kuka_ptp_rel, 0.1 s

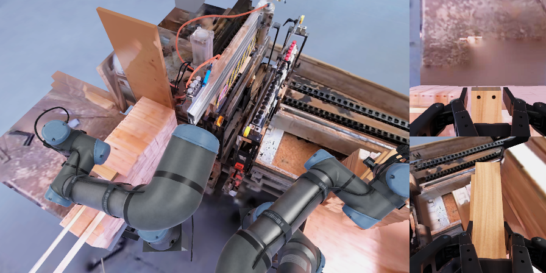R joints -142 -56 -135 -45 90 0, 124 -591 399, 34 -46 -82, -80 -60 0, 43. L joints -20 -74 -132 -49 88 8, 277 532 288, 14 23 -96, 86 -50 0, 55. Camera -132 11 1172, 49 0 -87, -4 -100 -2

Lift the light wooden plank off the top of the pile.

R: PTP_REL {A1 0.15, A2 0.23, A3 1.93, A4 -2.36, A5 0.13, A6 -0.03}
R: GRIP(2.8)
L: PTP_REL {A1 -0.27, A2 -1.86, A3 1.32, A4 0.54, A5 0.07, A6 -0.27}
L: GRIP(54.8)
